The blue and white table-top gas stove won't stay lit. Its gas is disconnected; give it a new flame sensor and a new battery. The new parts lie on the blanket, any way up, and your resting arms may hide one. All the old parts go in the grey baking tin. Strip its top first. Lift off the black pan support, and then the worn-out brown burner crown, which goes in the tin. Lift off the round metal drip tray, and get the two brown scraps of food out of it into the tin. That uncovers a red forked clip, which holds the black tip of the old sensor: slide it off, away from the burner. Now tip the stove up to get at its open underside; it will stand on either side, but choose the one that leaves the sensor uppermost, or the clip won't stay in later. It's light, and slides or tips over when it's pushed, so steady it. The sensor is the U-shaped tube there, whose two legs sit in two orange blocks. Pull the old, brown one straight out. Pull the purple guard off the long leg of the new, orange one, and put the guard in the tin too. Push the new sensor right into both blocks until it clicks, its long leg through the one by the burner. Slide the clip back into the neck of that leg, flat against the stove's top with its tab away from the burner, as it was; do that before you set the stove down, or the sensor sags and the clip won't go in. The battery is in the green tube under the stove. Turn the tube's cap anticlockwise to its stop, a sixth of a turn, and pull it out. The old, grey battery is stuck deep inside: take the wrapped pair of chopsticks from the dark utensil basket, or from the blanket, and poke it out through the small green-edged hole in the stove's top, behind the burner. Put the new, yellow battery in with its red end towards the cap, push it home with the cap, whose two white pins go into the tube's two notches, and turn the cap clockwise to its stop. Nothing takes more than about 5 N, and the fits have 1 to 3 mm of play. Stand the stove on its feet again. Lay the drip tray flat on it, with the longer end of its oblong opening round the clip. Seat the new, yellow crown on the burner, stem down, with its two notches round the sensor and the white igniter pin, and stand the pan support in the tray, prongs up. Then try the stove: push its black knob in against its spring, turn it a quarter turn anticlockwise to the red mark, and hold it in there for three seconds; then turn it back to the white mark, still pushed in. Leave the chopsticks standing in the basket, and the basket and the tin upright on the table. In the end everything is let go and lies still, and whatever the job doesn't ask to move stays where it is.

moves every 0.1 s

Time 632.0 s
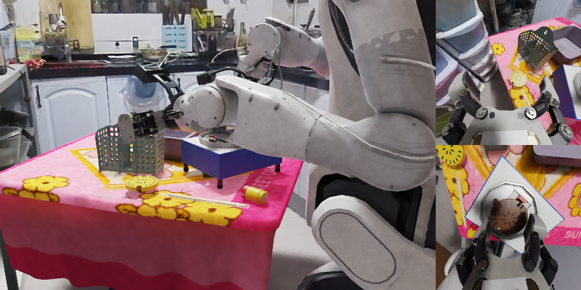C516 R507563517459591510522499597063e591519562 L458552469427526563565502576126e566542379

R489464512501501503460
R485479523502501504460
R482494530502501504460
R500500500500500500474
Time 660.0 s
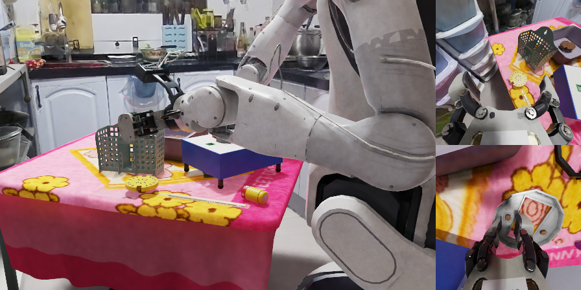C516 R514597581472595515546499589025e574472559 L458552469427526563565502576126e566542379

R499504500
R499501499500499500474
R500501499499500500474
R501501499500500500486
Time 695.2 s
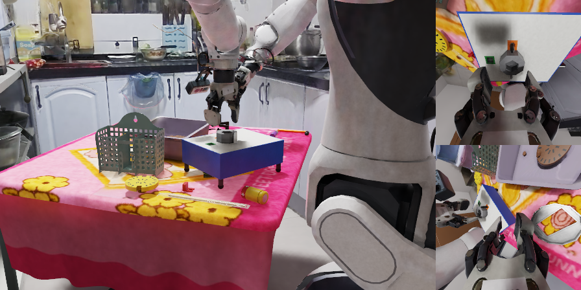C516 R510556569445570455506557582026e598461570 L508566517500600502579499562072e496472444

L506502504e505494508
L502501505500502502500
L501501504
hold
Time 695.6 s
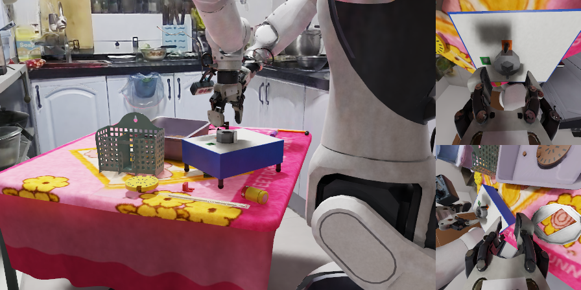C516 R510556569445570455506557582026e598461570 L510566518499600502580500560072e498471446

hold
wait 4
L500507499
L500513499500501500500
L501515498
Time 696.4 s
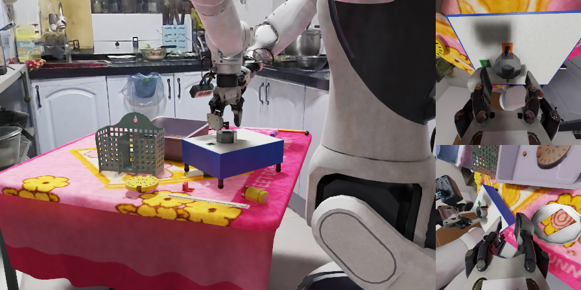C516 R510556569445570455506557582026e598461570 L509569518498600503581500559072e498473447

L501509499
L501507499
L501508499500501499500
L501509498
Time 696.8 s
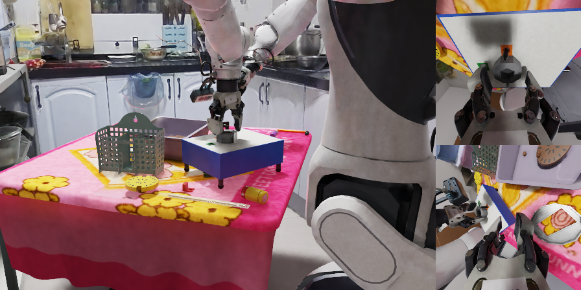C516 R510556569445570455506557582026e598461570 L509572518499600503581499559072e498475447

L500508498
L500508499
L501508499e503500504
L501505499499500499460e503499504
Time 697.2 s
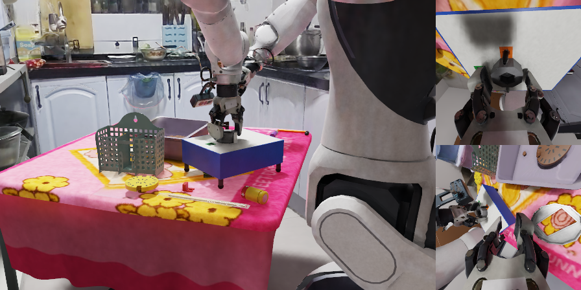C516 R510556569445570455506557582026e598461570 L510575518500600502581499559067e498476448

L499501499499500500460
L499500500500500500460
L500500500500500500460
L500500500500500500460
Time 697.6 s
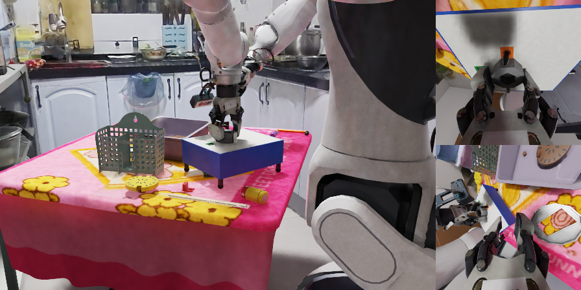C516 R510556569445570455506557582026e598461570 L509575518500600502581499558061e498475448

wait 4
L505492501505505503490
L510483502510510505490
L514483504510514505490
L515485508510516505490
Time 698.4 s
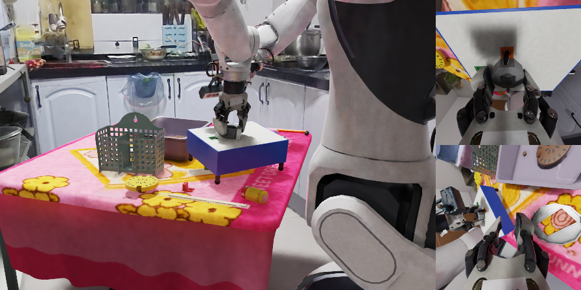C516 R510556569445570455506557582026e598461570 L513571519494599514589499545061e496472444

L514489510510517504490
L511490510509517503490
L508492510508517503490
L507493511508517502490
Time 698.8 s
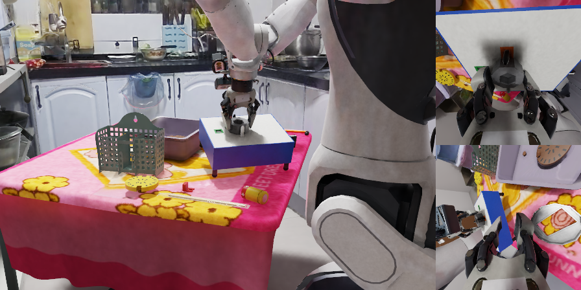C516 R510556569445570455506557582026e598461570 L518569523495596528598499520061e495469442

L506494511508517501490
L504494511509517501490
L502494511509517501490
L502495511509517500490
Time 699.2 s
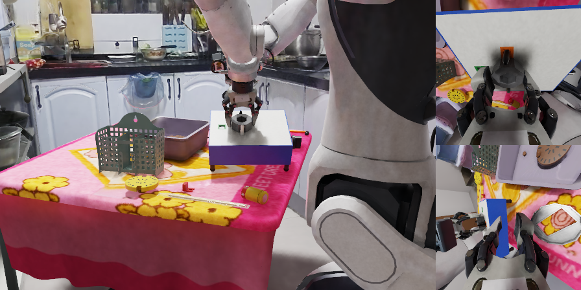C516 R510556569445570455506557582026e598461570 L521567527503592540600499493061e494468440

L500495512509516499490e494506490
L499496512509516499490e494509491
L497498510511514497490
L497499507512513496490
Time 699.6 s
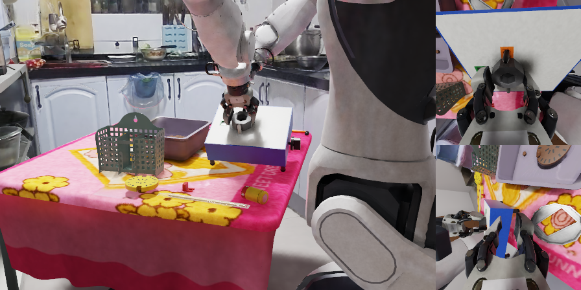C516 R510556569445570455506557582026e598461570 L521567531516585550595500468061e491471435

L492502497514508495490
L491502491517504494490
L492503482517502492490
L494503479517500492490
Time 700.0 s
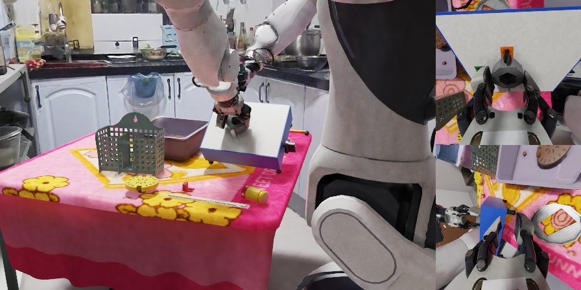C516 R510556569445570455506557582026e598461570 L517567528527568568592502462061e487477422

L493505477517499492490e493526457
L494507477518499492490e497529460
R508502487494499499500 L494509480515499492490
R515505474489498498500e511510507 L495510482513499493490
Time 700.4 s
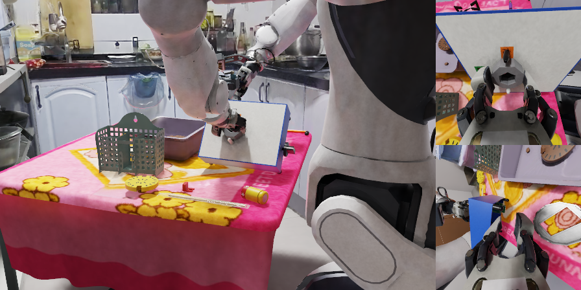C516 R512556566446569451506561579026e599461571 L515568520533546583592502462061e486486409

R517507471488497498500e511512508 L495509485511499495490
R516505470487497499500 L495510485510499495490
R517506468486498498500 L495511485511500495490
R517507470487498497500 L495511486511499495490
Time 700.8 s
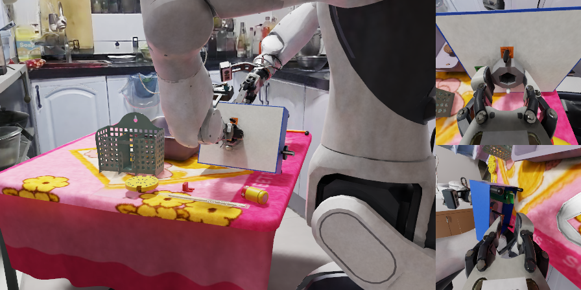C516 R519559554450560437505574567026e603466574 L513571515536528589593502462061e487494404

R517506471487497498500 L495512487511499495490
R517506470486497498500e510519507 L495513487511499495490
R517507471487498497500e511520507 L496513489510499495490
R516505470487498498500 L497512490511500496490e512529500
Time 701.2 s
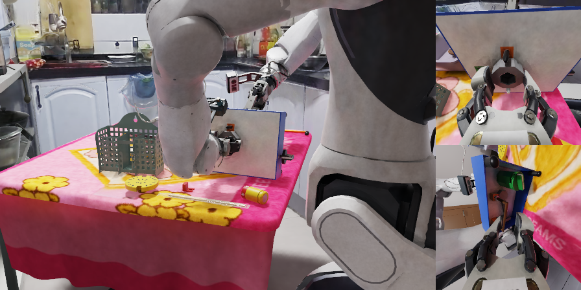C516 R526561542454548425505585552026e606473576 L511574510537509593593502463061e491503403

R516505470487497498500 L497511491512500496490e514530503
R516506472488498498500 L497511492510499495490
R510504483492499499500e509516504 L498507496506499497490
R508503486494499499500e511517504 L499504500
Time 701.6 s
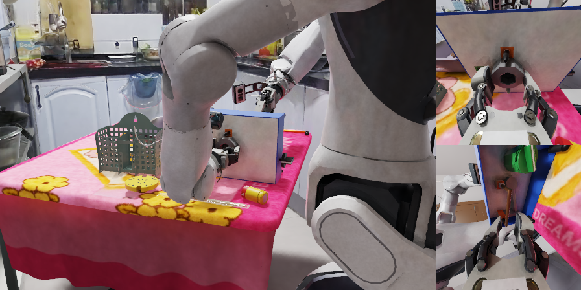C516 R531563533457538418506592539026e607479577 L510577507537496593593502463061e495512405

R506501487493499499500 L500502501
R508502486493499499500
R506502489495499499500
R505501491496499499500
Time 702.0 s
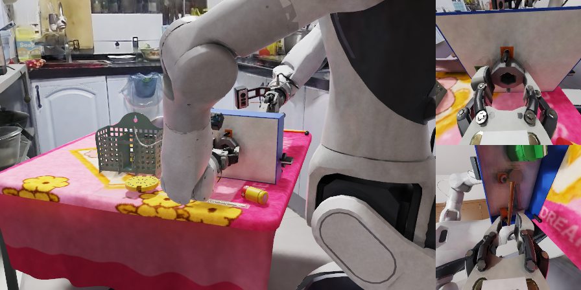C516 R534564528459532414507595532026e608483578 L510577507537496593593502463061e495512405

R504501492e509512502
R503501493497499500500e511513502
R502499494496500500500
R502501494497500500500
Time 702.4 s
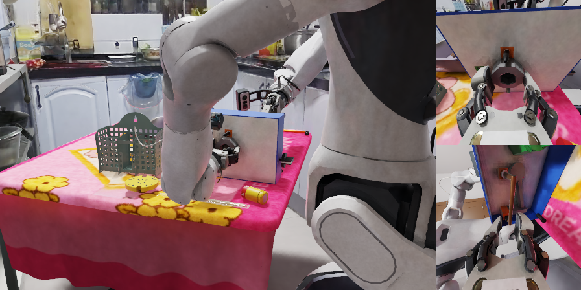C516 R535564526460529413507596528026e611486578 L510577507536496593593502464061e495512405

R503501494
R502500496
Re505505501
Re505505501
